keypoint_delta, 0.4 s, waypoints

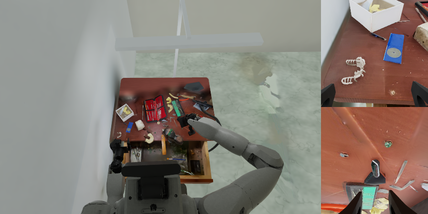R 152 1152 497, -16 92 35, -91 0 -41, 31. L -284 1182 367, -2 38 93, 100 -2 3, 89. Camera 1210, -1 88 47, 100 1 0

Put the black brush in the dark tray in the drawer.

R503534497505501500497501497 L501498501500500499500500499
